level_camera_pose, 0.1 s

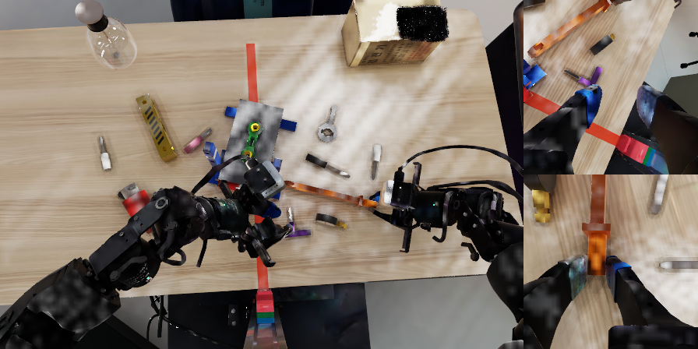R 226 727 103, -62 77 16, 24 -1 97, 14. L 40 601 57, 73 68 3, 45 -45 -77, 31. Camera 750, 1 98 22, 100 -1 0
R557682276438577516524499597014 L510650264573568503545455423031

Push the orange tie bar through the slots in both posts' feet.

R555682275439577515524500597000 L510650264574568503545455423031
